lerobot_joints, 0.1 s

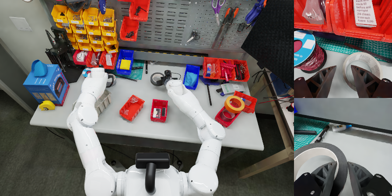R joints -19 -62 25 -69 85 41 -32, 742 -106 88, 79 14 -59, 18 -98 1, 18. L joints -18 -65 52 -43 -141 35 13, 747 338 80, 63 15 -76, 14 -99 -8, 27. Camera -100 27 1089, 55 -1 -84, 0 -100 1
{"right_j1.pos": -19.0, "right_j2.pos": -61.8, "right_j3.pos": 24.9, "right_j4.pos": -69.4, "right_j5.pos": 85.0, "right_j6.pos": 40.9, "right_j7.pos": -31.6, "right_grip.pos": 23, "left_j1.pos": -18.3, "left_j2.pos": -64.8, "left_j3.pos": 51.8, "left_j4.pos": -42.7, "left_j5.pos": -140.9, "left_j6.pos": 34.7, "left_j7.pos": 12.6, "left_grip.pos": 35}

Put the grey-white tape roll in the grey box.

{"right_j1.pos": -19.0, "right_j2.pos": -61.8, "right_j3.pos": 24.9, "right_j4.pos": -69.4, "right_j5.pos": 85.0, "right_j6.pos": 40.9, "right_j7.pos": -31.6, "right_grip.pos": 0, "left_j1.pos": -15.6, "left_j2.pos": -66.6, "left_j3.pos": 51.8, "left_j4.pos": -39.4, "left_j5.pos": -140.9, "left_j6.pos": 34.9, "left_j7.pos": 11.9, "left_grip.pos": 36}
